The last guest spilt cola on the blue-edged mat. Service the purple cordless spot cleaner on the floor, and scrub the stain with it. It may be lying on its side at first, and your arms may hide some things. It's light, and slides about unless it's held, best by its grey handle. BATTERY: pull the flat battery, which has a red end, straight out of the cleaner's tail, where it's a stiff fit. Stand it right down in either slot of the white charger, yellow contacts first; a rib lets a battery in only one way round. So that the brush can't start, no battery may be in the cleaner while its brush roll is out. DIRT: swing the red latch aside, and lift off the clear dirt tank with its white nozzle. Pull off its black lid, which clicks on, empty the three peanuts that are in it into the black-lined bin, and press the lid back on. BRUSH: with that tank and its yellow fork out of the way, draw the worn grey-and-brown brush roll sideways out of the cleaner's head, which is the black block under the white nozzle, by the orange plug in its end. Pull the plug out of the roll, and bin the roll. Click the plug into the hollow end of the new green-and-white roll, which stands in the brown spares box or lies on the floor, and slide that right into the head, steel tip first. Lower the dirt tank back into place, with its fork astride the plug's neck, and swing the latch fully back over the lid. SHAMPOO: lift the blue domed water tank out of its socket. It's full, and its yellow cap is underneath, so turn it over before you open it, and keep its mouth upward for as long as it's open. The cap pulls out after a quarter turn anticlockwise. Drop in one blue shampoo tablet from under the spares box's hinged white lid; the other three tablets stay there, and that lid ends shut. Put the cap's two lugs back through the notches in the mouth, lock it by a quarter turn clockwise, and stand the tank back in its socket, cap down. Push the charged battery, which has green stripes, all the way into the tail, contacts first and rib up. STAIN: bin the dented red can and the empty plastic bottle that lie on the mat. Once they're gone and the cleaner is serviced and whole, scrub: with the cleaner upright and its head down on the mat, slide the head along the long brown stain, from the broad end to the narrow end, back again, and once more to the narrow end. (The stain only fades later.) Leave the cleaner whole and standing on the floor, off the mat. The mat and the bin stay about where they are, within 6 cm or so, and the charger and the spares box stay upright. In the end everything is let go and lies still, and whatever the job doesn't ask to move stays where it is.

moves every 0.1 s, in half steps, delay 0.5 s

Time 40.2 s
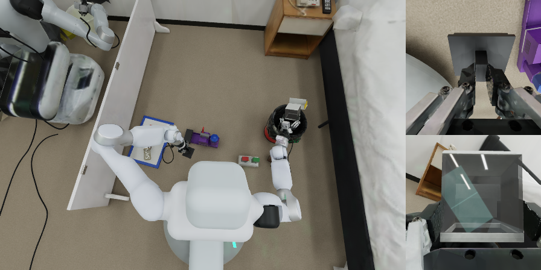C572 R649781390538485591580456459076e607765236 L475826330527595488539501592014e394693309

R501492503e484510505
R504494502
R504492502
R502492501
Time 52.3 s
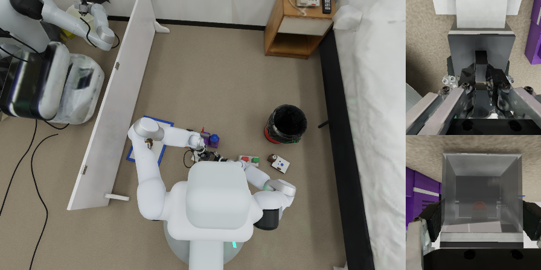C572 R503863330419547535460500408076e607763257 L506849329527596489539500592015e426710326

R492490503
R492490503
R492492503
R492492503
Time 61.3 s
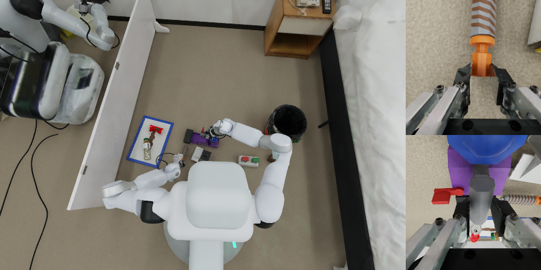C572 R502841366455589511477501403024e597728310 L459867323508590542598500479022e387750253

hold
hold
hold
hold
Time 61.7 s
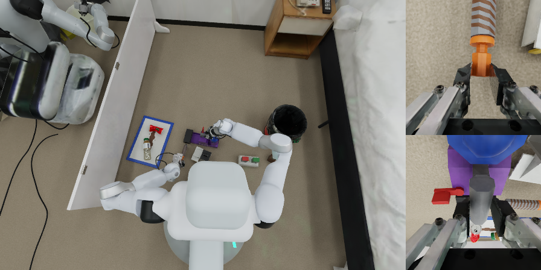C572 R502841366455589511477501403024e597728310 L459864323509590542598500479022e386749252

R503502499500500500520
R503502499500500500520
R501500498500500500518
R499500497499500502506
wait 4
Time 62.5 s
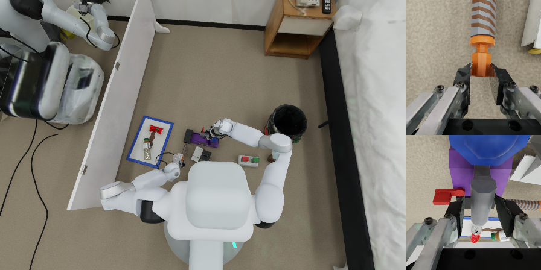C572 R502841366456589512477502403040e597728310 L459864323509590542598500479021e386749252

hold
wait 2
R508478497
R520458497
R522442491494510503500
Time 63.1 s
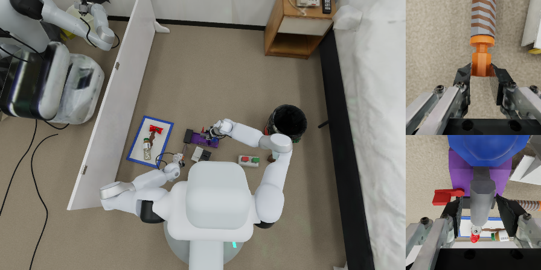C572 R502841366455589512477501403043e598728310 L459864323509590542598500479021e386749252

R517438484487520507500
R507454477478532511500
R496470473472542515500
R494482468468544517509e527508474 L522480505509510491490
R495482466468544517509e528502476 L545460510521522481490
R500482469470544514506 L563440508529532474490
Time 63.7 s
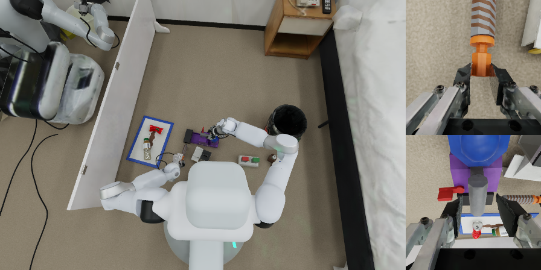C572 R506834364455589510472497404043e603725308 L459864323509590542598500479021e386749252

R498480465469544516500 L576432505531538471490
R494480463470544518500e531504466 L580428507532538469490
R495480466471544517500e530494473 L578428511534538470490
R499482463470542514500 L556446509525530477490
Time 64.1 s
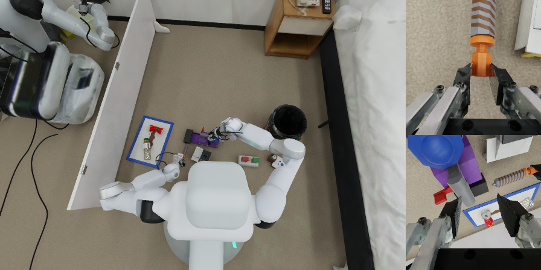C572 R506827358447585507446473420048e610727302 L462861324515587546597497474021e385747251

R496480464469544516500 L535464507517520484490
R495480466468544517500 L513484505511510492490e502502492
R495480466468544517500e527500465 L502496501e502504492
R498484474476534512500e520496474
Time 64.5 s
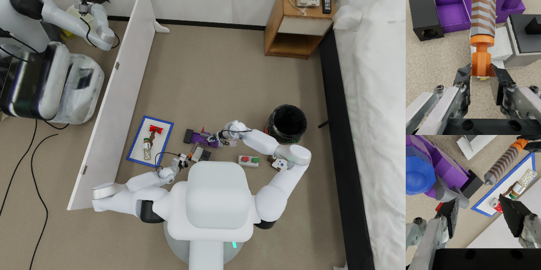C572 R506823352440579508428450451051e616729294 L478847326547568557584487447021e380741251

R499490477483522507500
R496494487491512504500 L502498501
R497496494 L502498501
hold
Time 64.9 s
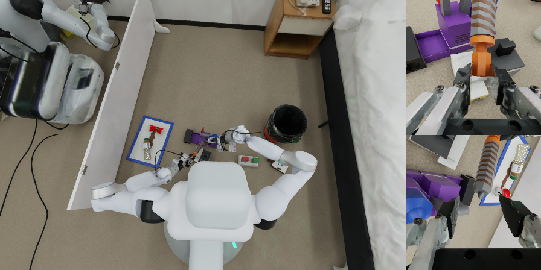C572 R506819346434574511425434490051e622730287 L485840327560556557575486435021e379740251

hold
hold
hold
hold
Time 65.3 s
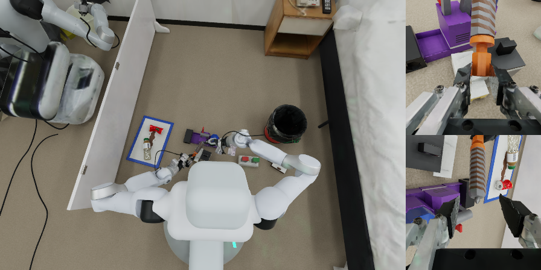C572 R505818343432572513428431508051e624730284 L485840327560556557575486435021e379740250

R484520505
R465540511499498502500
R464542508
R477536506
R479530505
R476528503
R487518503500500500460
R497508501500500500460
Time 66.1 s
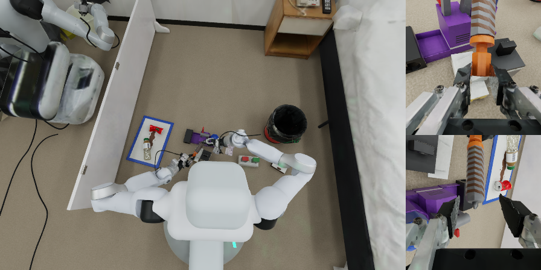C572 R501822344431571513429430508051e621733286 L485840327560556557575486435021e379740250

R502504501500500500460
R502502501500500500470
R502502501500500500470
R502502501500500500470
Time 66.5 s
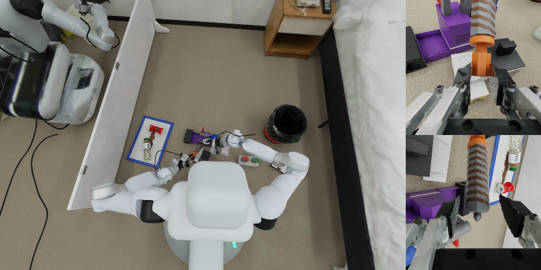C572 R496827345431571513429430508046e617736288 L485840327560556557575486435021e379740250

hold
hold
hold
hold
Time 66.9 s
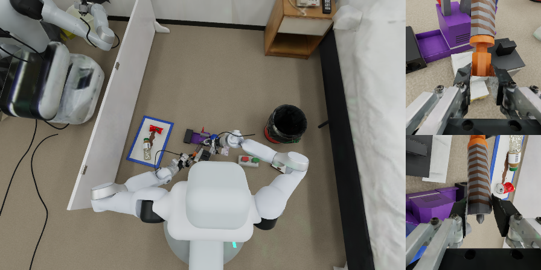C572 R496827345431571513430430508030e616737288 L485840327560556557575486435021e379740250

R504500505 L498500499
R507496508 L497502496
R511494513 L496504495
R514492516 L493506492
R524484528 L488512489
R531478541 L481516484
R532478546 L479520485
R528482542 L483518489
R507490513 L496504500
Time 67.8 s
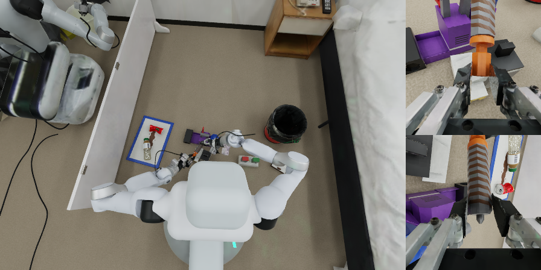C572 R496827345430571511430429508030e616736289 L485840327561555557575485435021e379740250

R498494504 L497502501
R497496501
R497496501
R497496501
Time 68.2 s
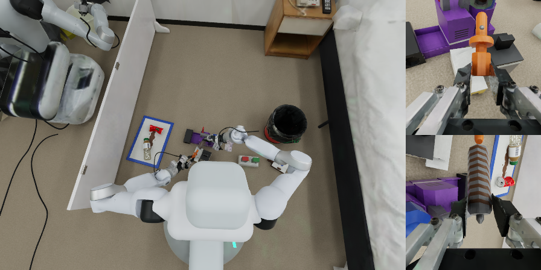C572 R502824351431571513429430508030e618734289 L484841325561556557575485435021e379739249

R497496501
R497496501
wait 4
R534482504501498489490
R568464508505496478490
R599450522508498475490
R610448523507498479490
R619452530506498480490
R620452533505498482490
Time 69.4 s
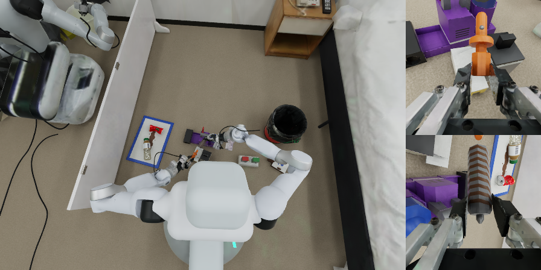C572 R503822352432572512428431508030e619732289 L483842325560556557575485435021e379739249

R622454534505500482490
R623458537504500484490
R625460537504500484490
R630462540506500485490
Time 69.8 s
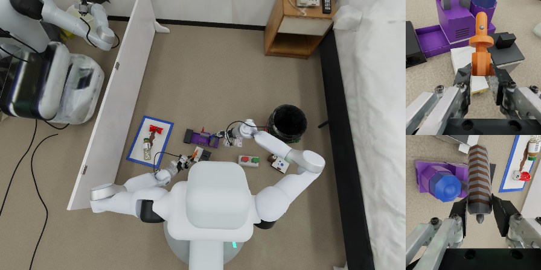C572 R524814356444582514418443504030e626722286 L483842325560556557575485435021e379739249

R628462539506500485490
R638466538503500481490
R640468539503502481490
R645470537503502481490
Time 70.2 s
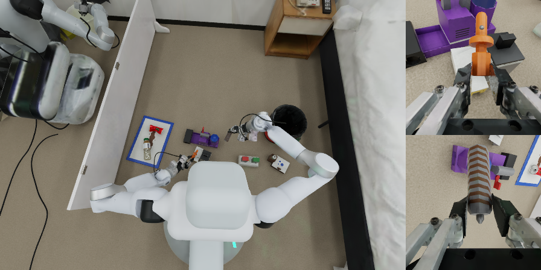C572 R548805361454588515411454501030e633711281 L483842325560556557575485435021e379739249

R641470537503500481490e469398525
R643470538503500481490e463414528
R644470539504500479490
R645472541504502479490
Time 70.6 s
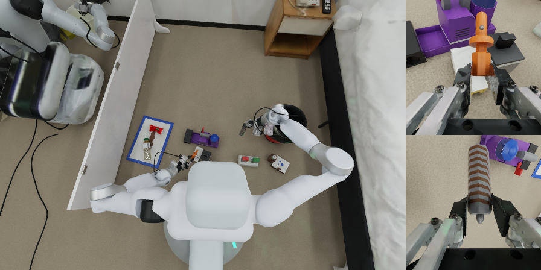C572 R572797369462591517408462499030e634690282 L483842325560556557575485435021e379739249

R639474540503502481490e472472528
R639474540504500479490
R642478544506500476490
R639484545506500476490
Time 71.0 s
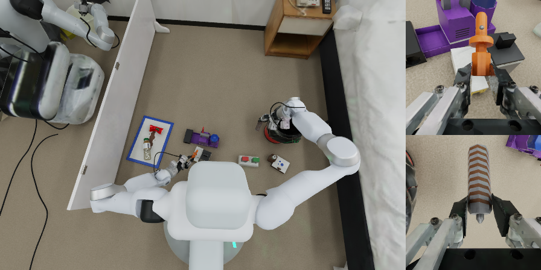C572 R598791376472594519404472497030e629672287 L483842325560556557575485435021e379739249

R621514540507500470490e468512544
R606538539508500463490e464518547
R558570514500498478490
R521588499
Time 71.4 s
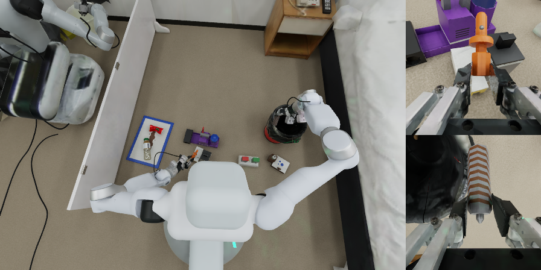C572 R625785384485597521401485496030e624667292 L483842325560556557575485435021e379739249

R507598495
R504596497
R504594500
R505594498
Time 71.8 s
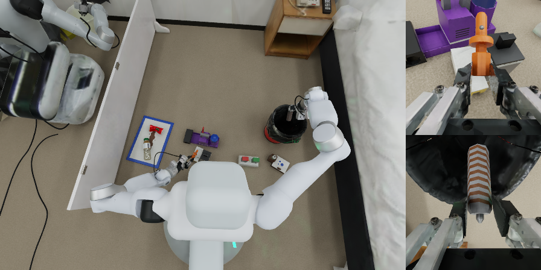C572 R646789392504597526400506495030e619671299 L483842325560556557575485435021e379739249

R504594497
R503594499
R505576498
R507556499
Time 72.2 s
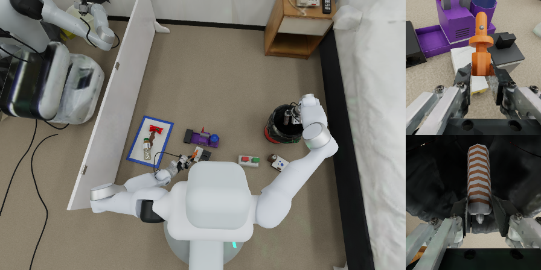C572 R648808392505597525400506495030e616683304 L483842325560556557575485435021e379739249

R507526504503500499523
R504508502503500499523
R504500502501500498520
R503502499500500500506e493500505
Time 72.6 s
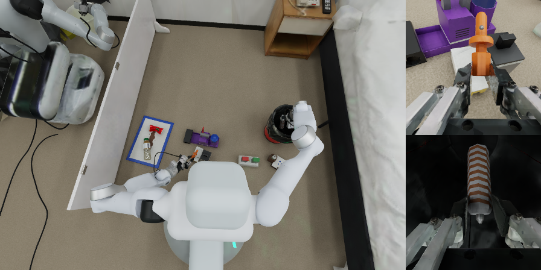C572 R647826392505597525400506495030e613698308 L483842325560556557575485435021e379739249

hold
R505500498
R504498500
hold
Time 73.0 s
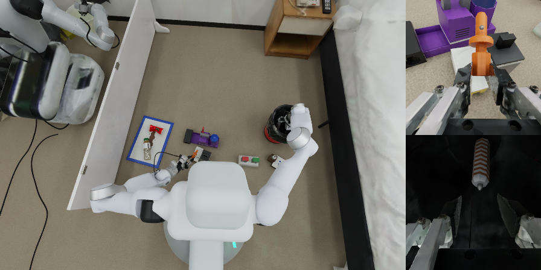C572 R648831392505597526400507495048e611704309 L483842325560556557575485435021e379739249

hold
hold
hold
hold
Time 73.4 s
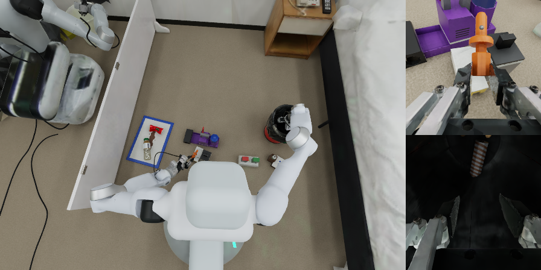C572 R648831392505597525400506495051e610704309 L483842325560556557575485435021e379739249

hold
R500470500
R500438500
R501406503
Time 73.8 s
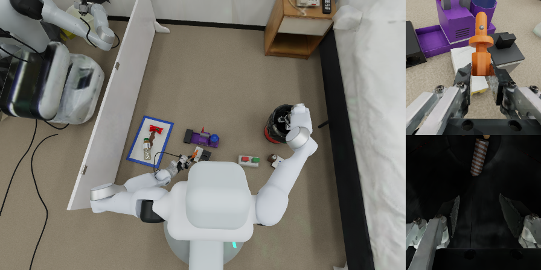C572 R648831392505597526400507495051e611703309 L483842325560556557575485435021e379739249

R498394499
R496388498
R496388498
R492414455482512504500
R490438411465522507500
R485472384462524508500
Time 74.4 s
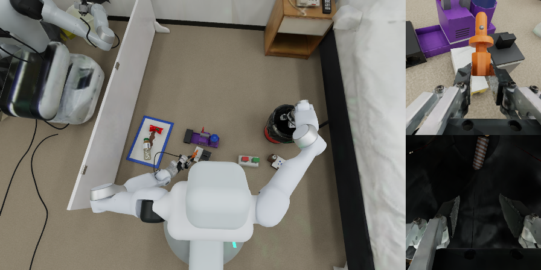C572 R649818392506596526400507495051e614691307 L483842325560556557575485435021e379739249

R484496375463526506500e404448559
R496532360478512502500e457448514
R509554361496498498500
R483578363515492506500
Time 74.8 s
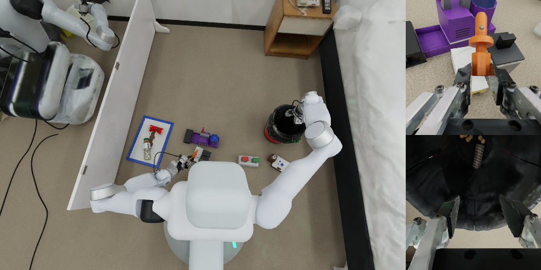C572 R648799385505599516400505500051e615675304 L483842325560556557575485435021e379739249

R467588377526484507500e605488388
R466596379532480508500e623520367
R458600395540478509500
R458598397541476508500
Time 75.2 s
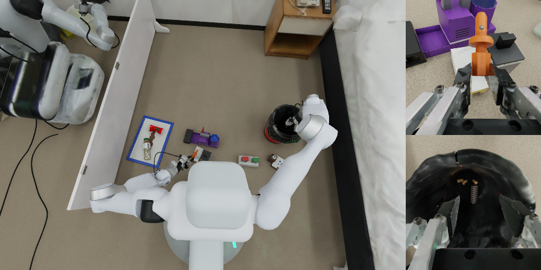C572 R645800362502600500401502511051e608665306 L483842325560556557575485435021e379739249

R469602390540476505500e578596389
R479586401529482504500e564596394
R485564429522490505500
R493526478515494501500
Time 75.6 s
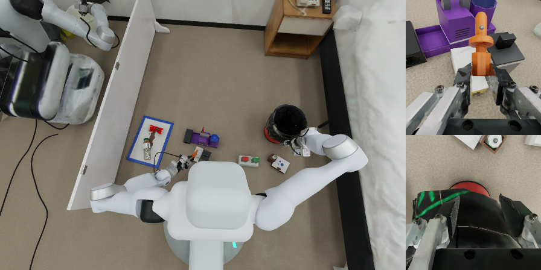C572 R643818340499598522400500497051e627665285 L483842325560556557575485435021e379739249

R506512488e506514485
R504500505
R503500504
hold
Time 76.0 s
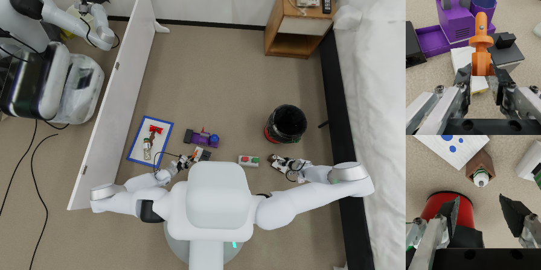C572 R637836321491588546402500481051e640680267 L483842325560556557575485435021e379739249

hold
R499518511
R496536521
R495550531
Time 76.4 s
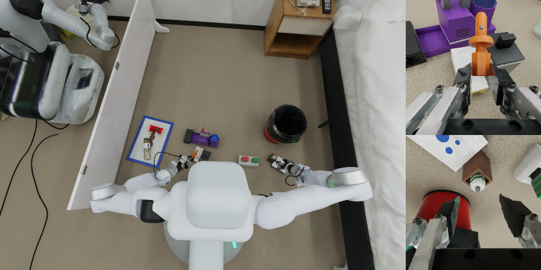C572 R637838319490586550402501479051e641685264 L483842325560556557575485435021e379739249

R493556535e484554548
R492548528500500500500e486546536
R496538521
R500528513
R500520513
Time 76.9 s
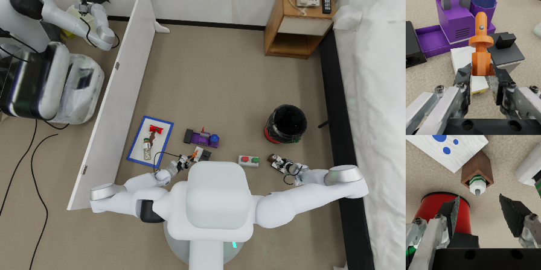C572 R636842322490586550402500480051e641688267 L483842325560556557575485435021e379739249

R501510507501500498460
R501502503501500498460
R500500500500500500460
R498500499500500500472
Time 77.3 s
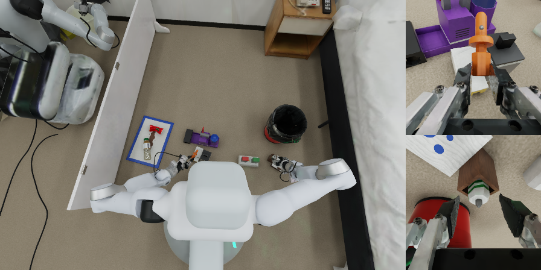C572 R635851327490586550402500480051e638697274 L483842325560556557575485435021e379739249

R497500501500500500472
R498500499499500502472
R500484500
R500468500
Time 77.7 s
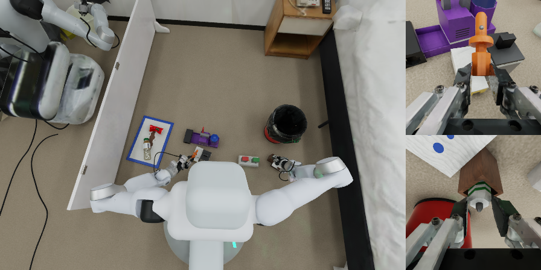C572 R635853328491586550402501480029e637699276 L483842325560556557575485435021e379739249

R500454504
R496446503e521460441
R498428504e527454413
R497416505
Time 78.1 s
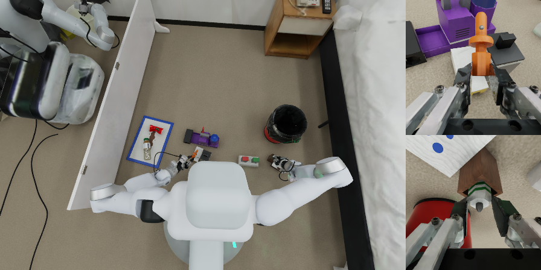C572 R635853328491586550402501480029e637698275 L483842325560556557575485435021e379739249

R495426509
R494442511
R495468509e508508432
R496488507e504514457
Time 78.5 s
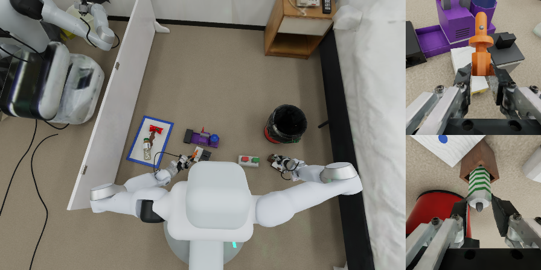C572 R635843328490587549402501479029e641691267 L483842325560556557575485435021e379739249

R497498505
R497496505
hold
hold
